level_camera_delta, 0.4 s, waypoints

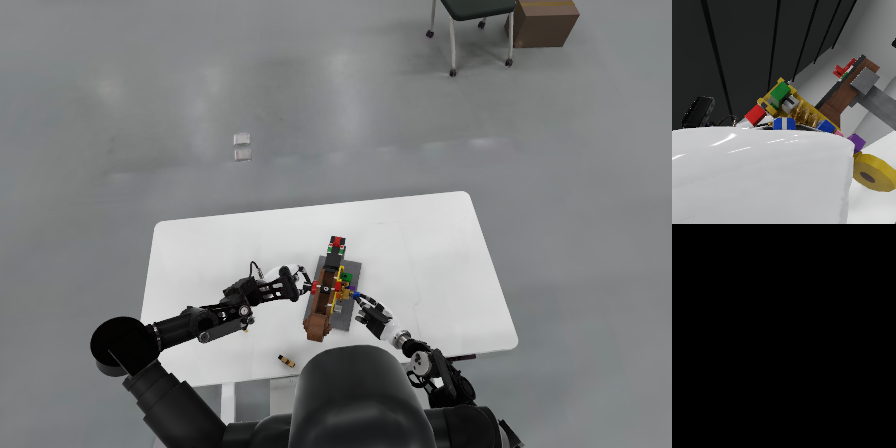R 36 1015 351, -67 -43 60, 12 74 66, 18, tips -57 135 183, -64 172 195, -55 135 143, -77 133 138, -98 136 136. L -102 1014 380, 63 76 -17, 21 5 98, 19, tips 24 137 190, 30 175 202, 30 137 150, 52 135 148, 72 138 148. Camera 1229, -2 87 50, 100 2 0

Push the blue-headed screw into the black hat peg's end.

R494498501501499501482t500500500 L500500500500500500481t500499500i500499500
